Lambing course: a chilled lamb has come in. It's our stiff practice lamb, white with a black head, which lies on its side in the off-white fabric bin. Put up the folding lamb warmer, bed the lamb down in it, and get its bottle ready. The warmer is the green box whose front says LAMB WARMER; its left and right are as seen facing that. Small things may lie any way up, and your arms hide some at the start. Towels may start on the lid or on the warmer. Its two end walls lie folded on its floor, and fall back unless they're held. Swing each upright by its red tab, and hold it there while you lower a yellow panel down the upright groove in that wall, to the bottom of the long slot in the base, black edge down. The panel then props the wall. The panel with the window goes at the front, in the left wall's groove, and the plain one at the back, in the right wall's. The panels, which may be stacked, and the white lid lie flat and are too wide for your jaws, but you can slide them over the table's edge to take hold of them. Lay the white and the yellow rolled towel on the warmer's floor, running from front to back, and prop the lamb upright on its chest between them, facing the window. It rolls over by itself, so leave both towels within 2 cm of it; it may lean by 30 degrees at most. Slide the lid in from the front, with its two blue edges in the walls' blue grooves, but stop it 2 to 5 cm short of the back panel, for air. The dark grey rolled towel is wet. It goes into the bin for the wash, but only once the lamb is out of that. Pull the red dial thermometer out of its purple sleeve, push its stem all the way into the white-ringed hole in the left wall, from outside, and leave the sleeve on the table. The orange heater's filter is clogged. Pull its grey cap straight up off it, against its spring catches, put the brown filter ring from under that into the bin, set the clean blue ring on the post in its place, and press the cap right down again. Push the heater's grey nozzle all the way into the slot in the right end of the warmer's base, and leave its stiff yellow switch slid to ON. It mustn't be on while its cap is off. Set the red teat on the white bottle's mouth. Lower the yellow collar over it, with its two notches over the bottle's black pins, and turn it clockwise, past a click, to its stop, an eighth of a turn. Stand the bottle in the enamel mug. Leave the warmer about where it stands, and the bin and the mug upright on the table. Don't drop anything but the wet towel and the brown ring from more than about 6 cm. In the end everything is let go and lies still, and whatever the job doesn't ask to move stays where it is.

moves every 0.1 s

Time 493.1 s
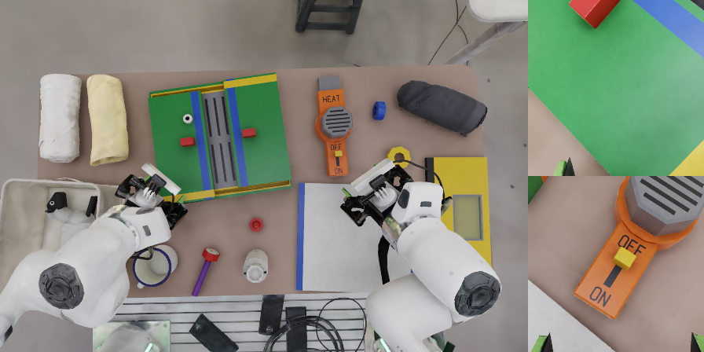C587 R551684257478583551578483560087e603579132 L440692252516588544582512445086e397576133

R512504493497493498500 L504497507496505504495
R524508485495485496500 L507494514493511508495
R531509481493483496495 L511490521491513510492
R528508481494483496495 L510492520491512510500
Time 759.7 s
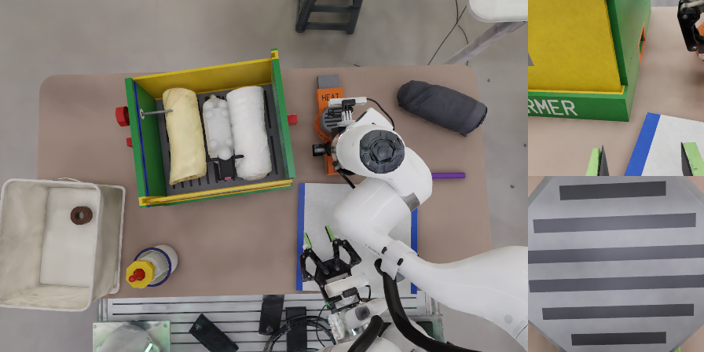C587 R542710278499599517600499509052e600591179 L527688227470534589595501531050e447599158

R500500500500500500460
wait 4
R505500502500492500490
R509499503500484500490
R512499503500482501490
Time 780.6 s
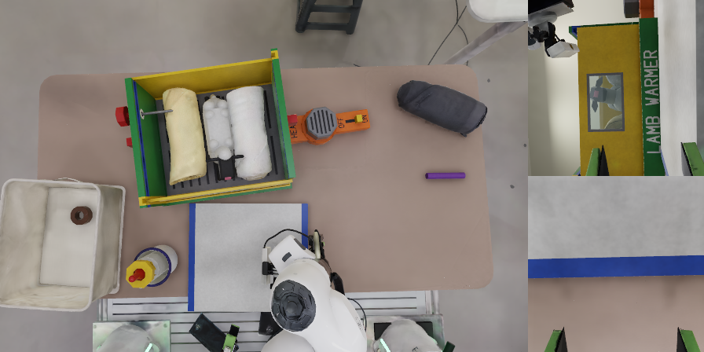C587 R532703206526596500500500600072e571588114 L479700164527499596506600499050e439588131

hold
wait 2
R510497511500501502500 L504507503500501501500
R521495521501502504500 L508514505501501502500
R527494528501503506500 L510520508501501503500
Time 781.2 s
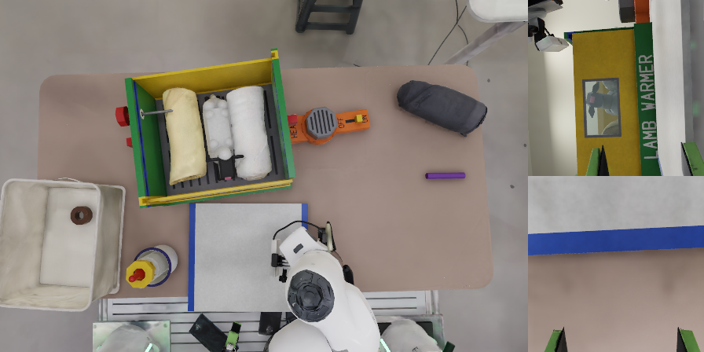C587 R538701212523597500503499600072e572587115 L480703165528499596504600499050e442590132

R516498516500501504500 L507513505
R513497515500501504500 L507510505500501501500
R518496520501503504500 L508510506500502502500
R526494527501504505500 L509516509501502503500
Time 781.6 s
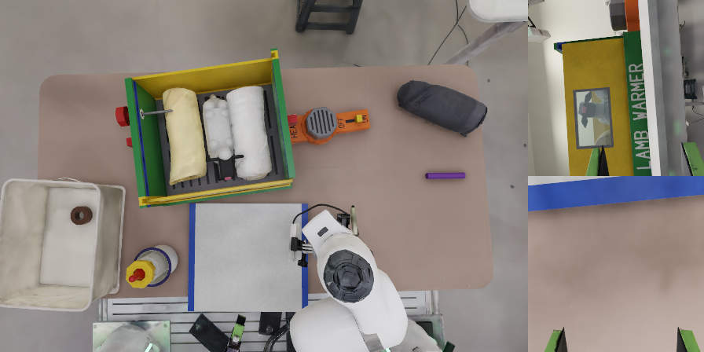C587 R546699221518598501507498600072e573586118 L483708168530500595501600500050e448594134

R515498517500502504500 L506513507
R512498516501501504500 L506505508
R517496520502502504500 L506500511
R527494527501503505500 L506501516
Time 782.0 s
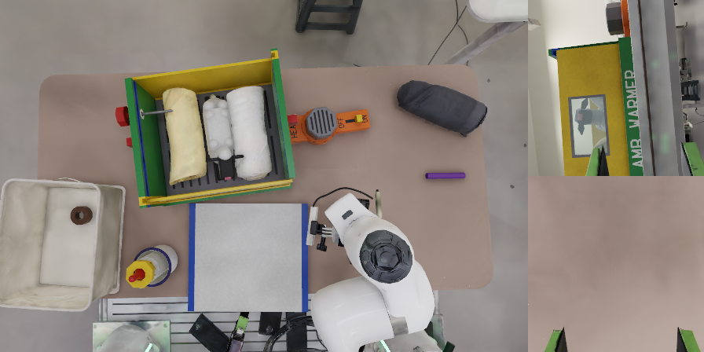C587 R553697229512599502510497599072e575585121 L485710172530499595500600501050e451597136

R516497517500502504500e509494515 L504503512
R513497517500502504500 L504502510
R517496520501502504500 L505500510
R526494527501503505500 L505500515
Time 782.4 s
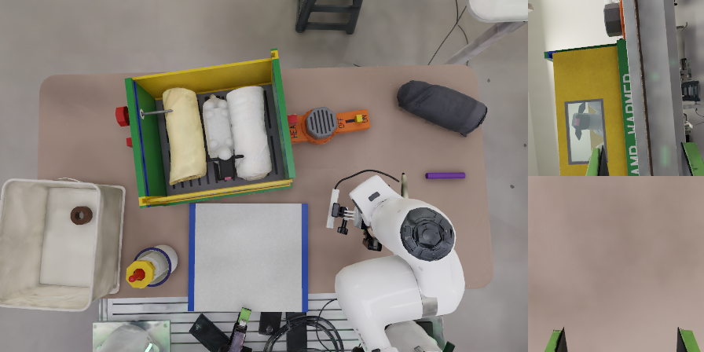C587 R561695237506600502515497599072e578583127 L487710176530499595500600501050e450597138

R516497518501502503500 L504501512
R513497517501501503505 L502501504500501500460
R517495520501502503505 L501501499500501500460
R526494528501503505500 L500501499500500500460
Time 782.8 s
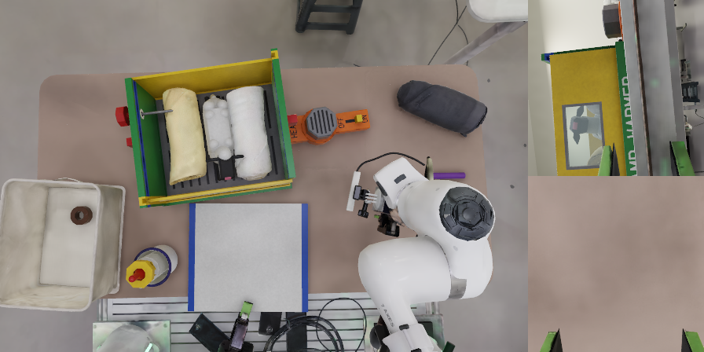C587 R569693245502600503518496598077e581581133 L487711178531499595500600501032e450596139

R517497519500502504500 L500500500500500500463
R513497516501502504500 L500500500500500500473
R517495519501502503500 L500500500500500500482
R526494528501503505500 L500501500500500500492
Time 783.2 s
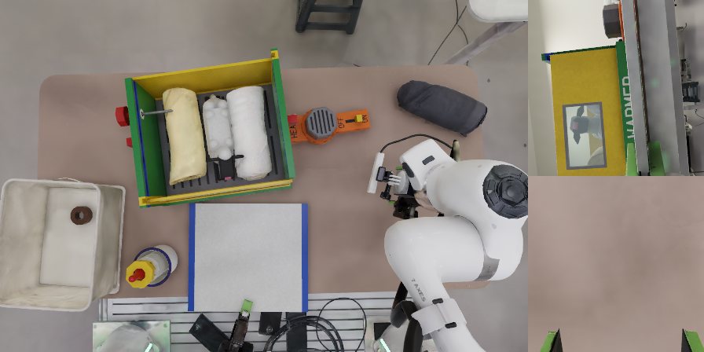C587 R577691254496600505522496597077e585580139 L487711178531499595500600501007e450596139

R517498519500502504500 L500501500500500500493
R514496517501502504500 L500501500500500500493
R516494519502502503500
R525493527501503505500
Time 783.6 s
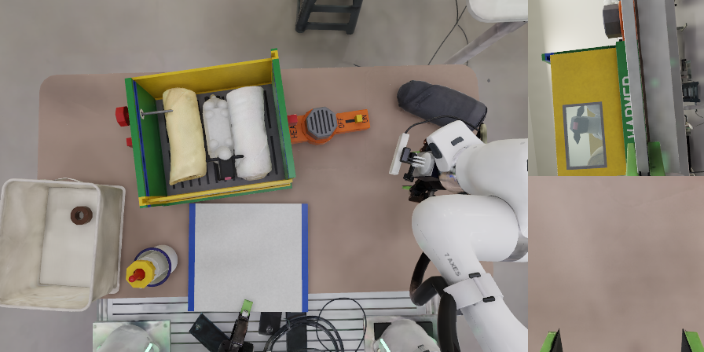C587 R585689262491599507526496596077e591580146 L487711178531499595500600501007e450596139

R517498519500502504500
R514497518500502504505
R516494520501502503505
R525493527501503505500
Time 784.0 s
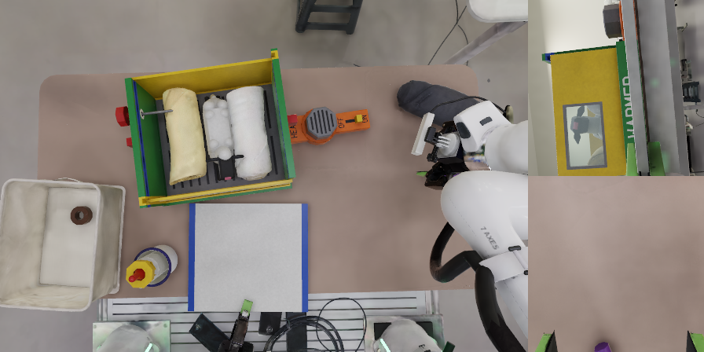C587 R592687271486599508530497595082e598580153 L487711178531499595500600501007e450596139

R518498519500502504500
R515496517501502503500
R516494520501502503500
R525493527501503505500
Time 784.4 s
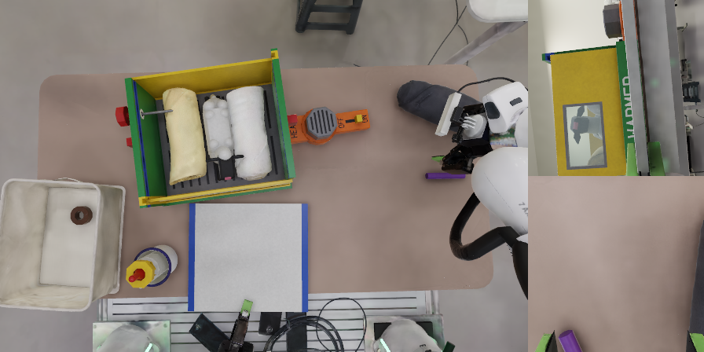C587 R600684279481598510534497594082e605582159 L487711178531499595500600501007e449596139

R518498519500502504500
R515496518501502503500 L500490500
R516493520501502504500 L500480499
R525493527501503506500 L500470498
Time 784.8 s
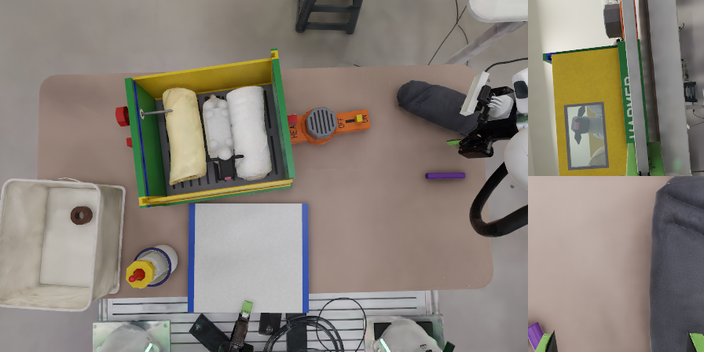C587 R608682287476596512538498593082e612585165 L488707178531500595500600500007e446593139

R519499519500502504500 L499476497
R514496518501502503505 L499478498500499500493
R515493520501503503505 L499474500
R526493527502503505500e517514520 L501464500
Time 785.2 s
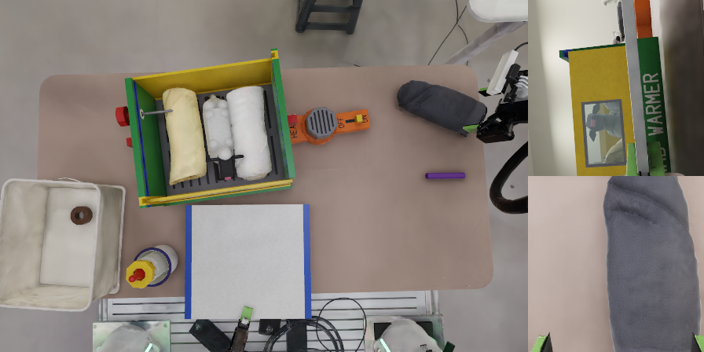C587 R616680296471595514542499591087e619588171 L488698178530501595501600499007e434586135

R518499519500501504500e512511516 L500474498501500501493
R503498508 L499475500499498501493
R495497500 L501469502498495500493
L504456501498495499493
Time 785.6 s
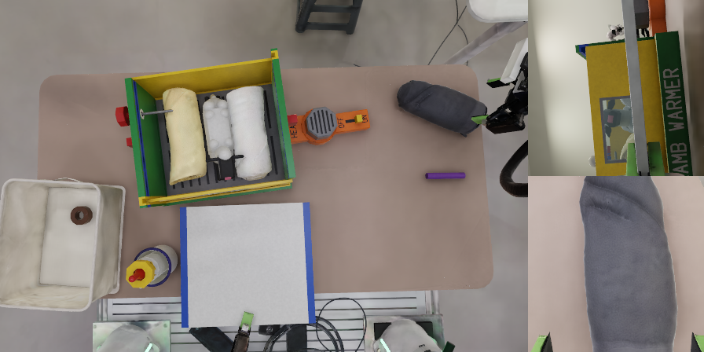C587 R618680299469594514542500591087e621591174 L489687178526504596501600496007e419580129

R501502500 L501471498
L499477500499498501493
L499472502499497501493
L504457501498496500493
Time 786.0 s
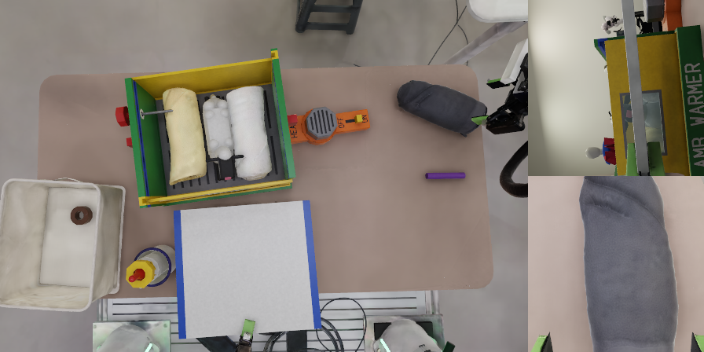C587 R619680299469594514542500591087e621591174 L490675178523506597501600494007e404577123

L501471498
L498479501499497500493
L498477504498497500493
L500467504498497500493
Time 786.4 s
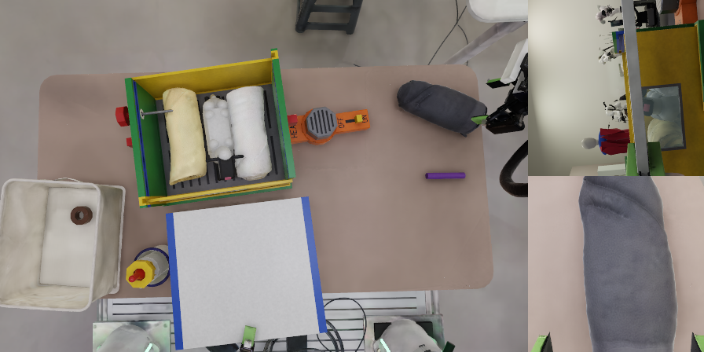C587 R618680299469594514542500591087e621591174 L491665179519509598502600491007e393578120

L499472500498498500493
L494485504
L495491508
L495490508499500500493
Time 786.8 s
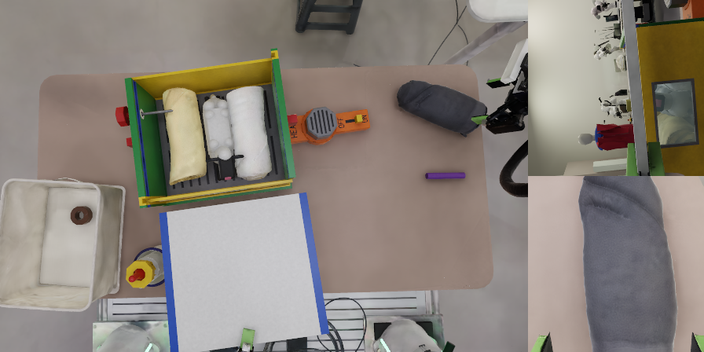C587 R618680299469594514542500591087e621591174 L490660181517511598502599489007e385579118

L495491506
L495491505
L495493504
L496493504
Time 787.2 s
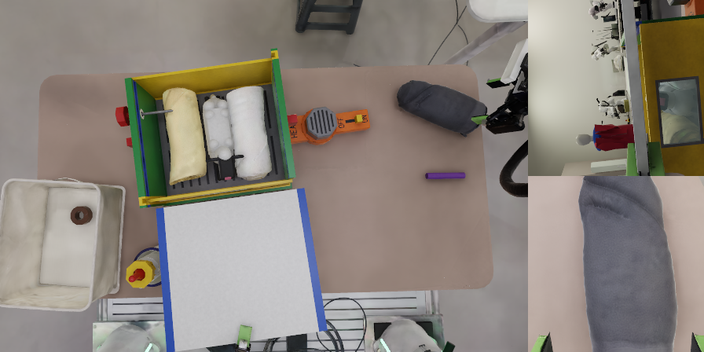C587 R618680299469594514542500591087e621591174 L489658184517512598502599488007e381579117

L495492505499500500493
L496493503
L497495501
L498497498
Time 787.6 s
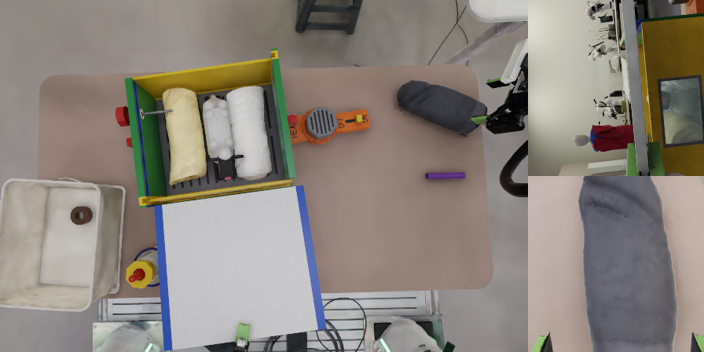C587 R618680299469594514542500591087e621591174 L488657185517513598502599487007e378580117

L498498499
L499497499
L499497499
L499497499
L499498499
hold
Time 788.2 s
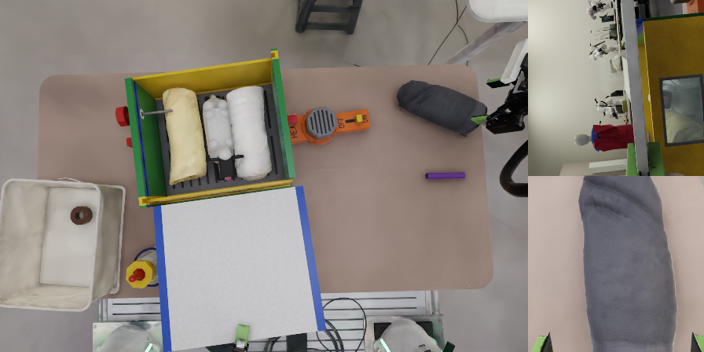C587 R618680299469594514542500591087e621591175 L488656185517512598502599487007e378580117

hold
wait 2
R496513504500498500500 L497502503
R492527509500495500500 L495504506
R493525509500496500500 L496503505
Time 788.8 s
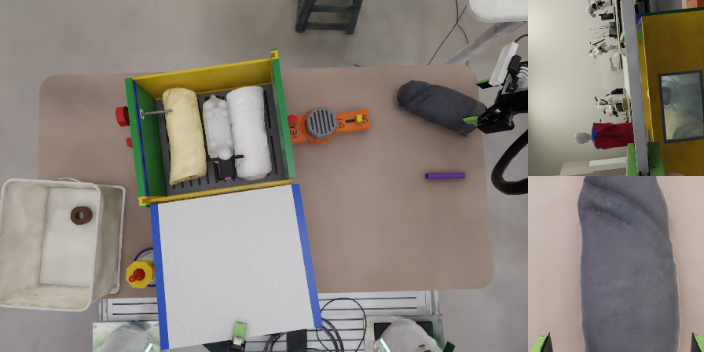C587 R616687301468594513538501592087e623593178 L486657186517512598501599487007e377580117

R494523508501498500500 L498503505501501500493
R494522506500497499500 L497503506
R490532506 L496506505
R491532507 L499507502
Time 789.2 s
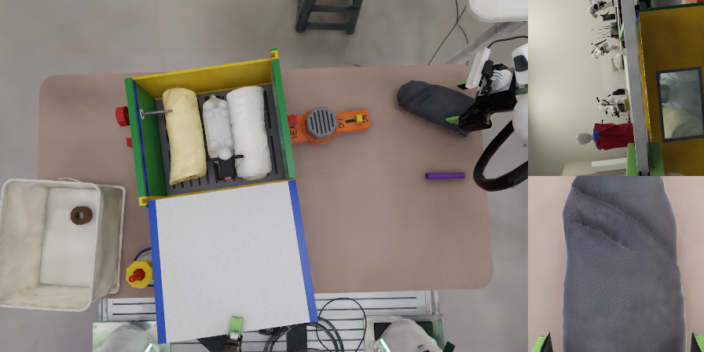C587 R612698304467594511535501594087e625598183 L485659188517512598501599488007e377580117

R493526505 L501506500
R492526503 L500508500
R495518503500501499460 L497505500
R500506501500501499460 L494502499
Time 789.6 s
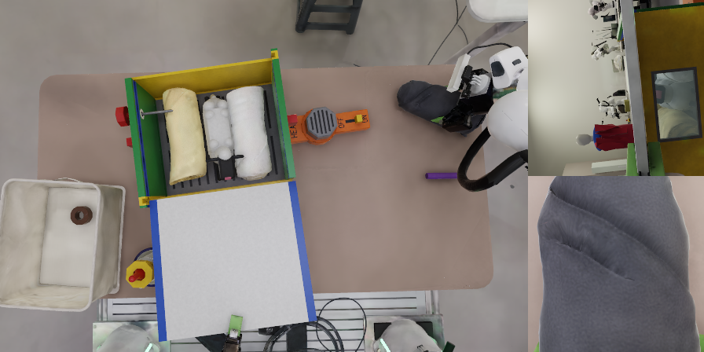C587 R610707305468594512535500593080e626601187 L484661187517511598501599488007e378580117

R502496499500500499460 L492501499
R501498498500500499460 L491500498
R500500499500500500460 L495506498502500500493
R501500500500500500460 L499511499504500500493
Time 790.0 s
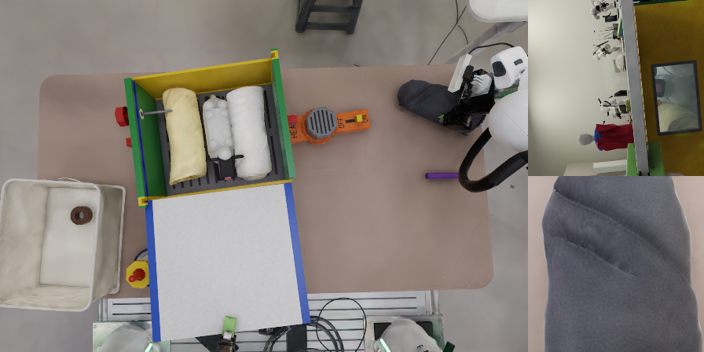C587 R610706305468594512536500593071e626600186 L481661186518510598501599490007e376581117

R501499500500500500460 L501515500506499500493
L502515501506499500493
R500484499 L502511500505500500493
R500470499 L501509500504500500493
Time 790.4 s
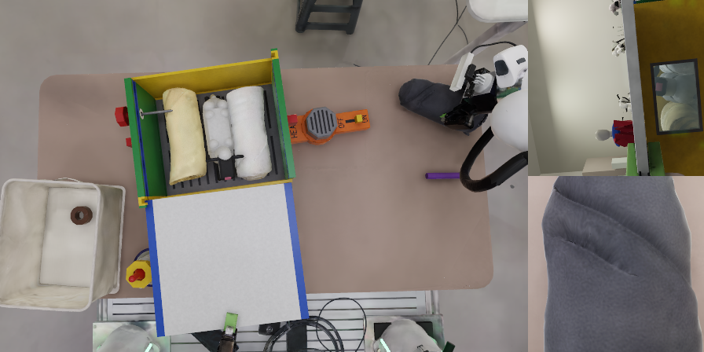C587 R610703305468594512536500593071e625599185 L481667186517502599500600498007e388578119

R499460499 L501508499503500500493
R499478499 L501506500
R500485501 L502506500502500500493
R500484501 L501505500
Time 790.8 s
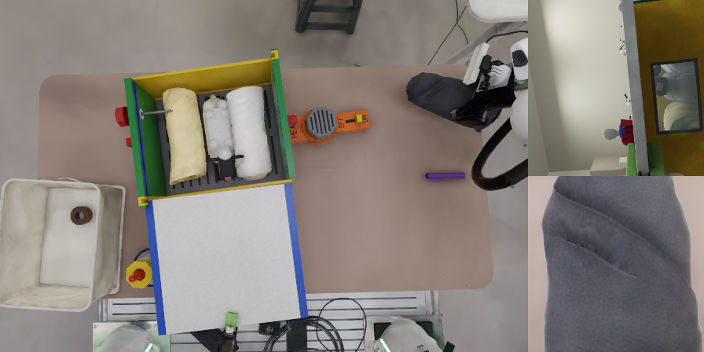C587 R610692305468594512535500594071e623596182 L481669186517499599499600501007e393578120

R500476501 L501506500502500500493
R499480499 L501505500
R500488500 L502505500501500500493
R500491500 L502504500
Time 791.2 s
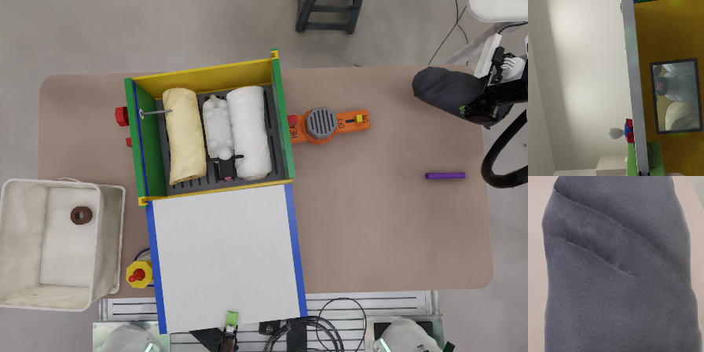C587 R610685305468594512535500594071e622595181 L481670186517497599499600503007e397577121

R500492500 L501504501501500499493
R499496500 L501503503
L501502505
L502501506
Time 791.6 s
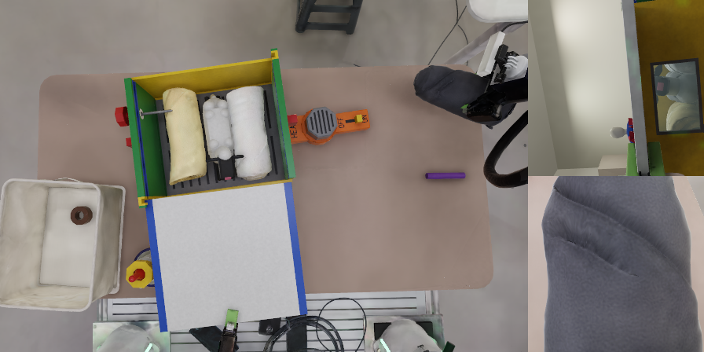C587 R610683305468594512535500594071e622594180 L481671187517496599499600504007e399577122

L502501507
L501501507
L501501507
L501502504
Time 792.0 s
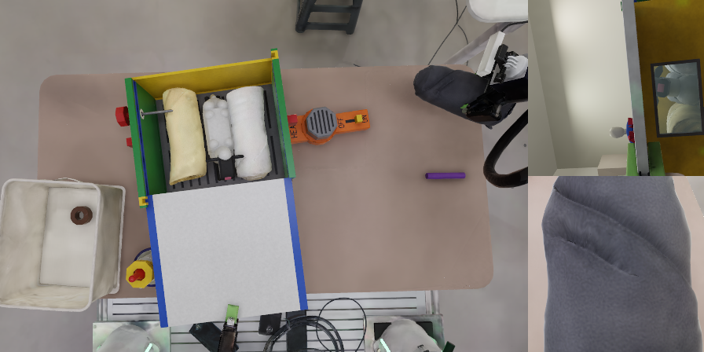C587 R610683305468594512535500593071e622595180 L481671189516496599500600504007e399577122

L501502501
hold
hold
hold
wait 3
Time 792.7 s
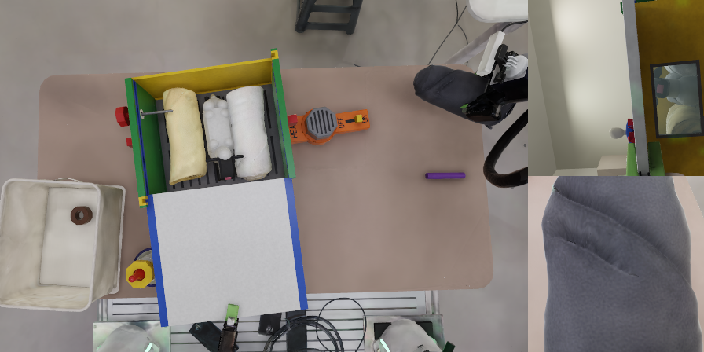C587 R610683305468594512536500593071e622595180 L482671189517496599500600504007e400577122

hold
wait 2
L500499503
L500498505
L499497507499499500493
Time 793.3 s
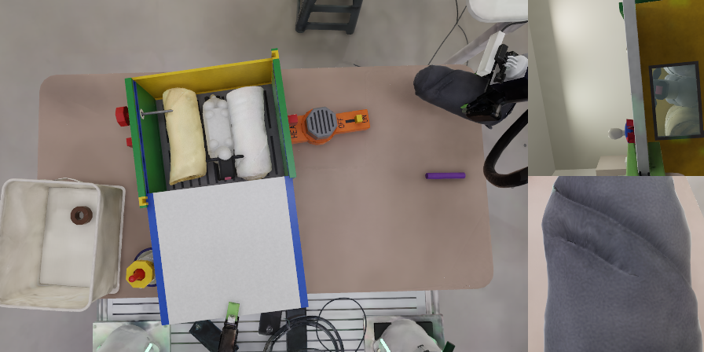C587 R610683305468594512536500593071e622595180 L482671190517497599500600503007e400577122

L499496506
L499496506500498501493
L499496506
L499497504
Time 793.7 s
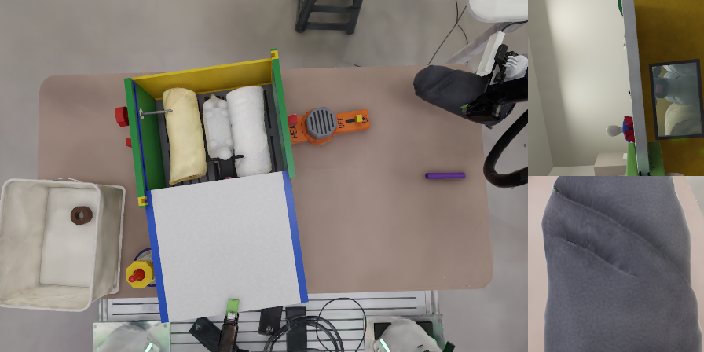C587 R610683305468594512536500593071e622595180 L482670193515497599500600503007e399577122

L499497502
L499498501
L499498500
L499498500
L499498500
L499498500
L499498500
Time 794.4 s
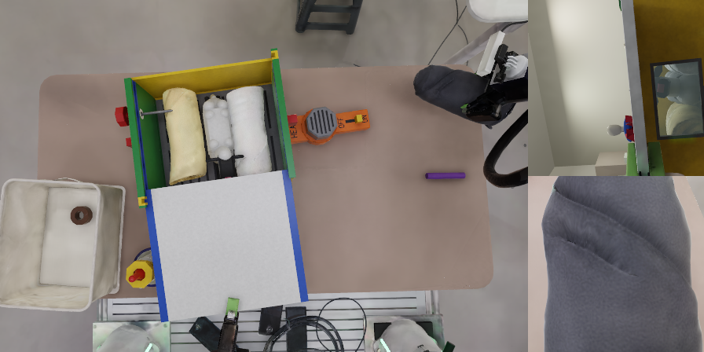C587 R610683305468594512536500593071e622595180 L482670193515497599499600503007e398577122

hold
hold
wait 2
L500498505499500500493
L499496510
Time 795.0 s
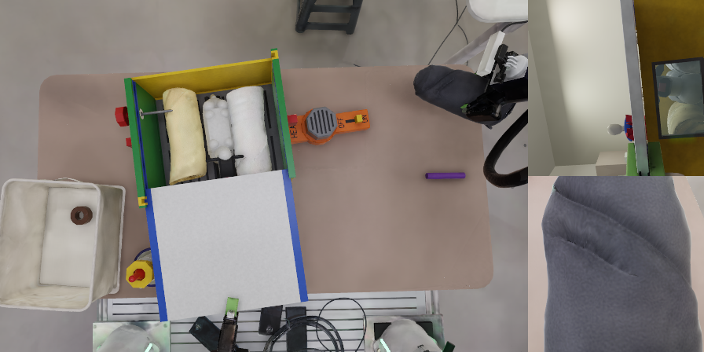C587 R610683305468594512536500593071e622595180 L481669194515497599499600503007e398577122

L499496519498500499493
L498498524
L498500531
L497501534
